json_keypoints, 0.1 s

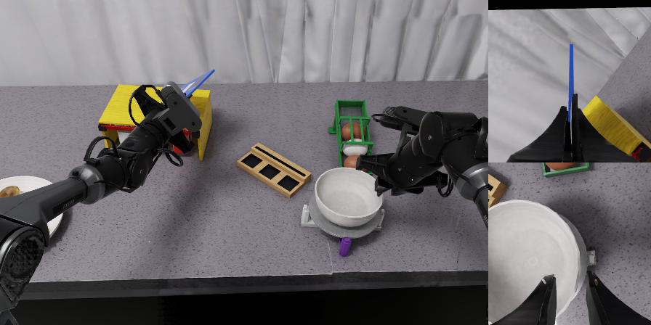R 306 -254 140, 41 10 -91, -14 -98 -17, 22. L 475 121 197, 95 -31 -8, -26 -60 -75, 4. Camera -251 0 726, 72 0 -69, 0 -100 0
{"right": {"points": [256.5, -266.1, 249.0, 308.8, -233.5, 143.8, 303.0, -274.3, 136.7]}, "left": {"points": [361.4, 158.1, 206.8, 471.8, 113.3, 188.3, 478.1, 127.7, 206.3]}}

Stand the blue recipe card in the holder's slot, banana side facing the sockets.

{"right": {"points": [256.7, -265.9, 249.0, 308.9, -233.1, 143.9, 303.0, -274.4, 136.6]}, "left": {"points": [353.7, 160.0, 241.1, 463.0, 111.2, 227.4, 469.3, 126.1, 239.3]}}
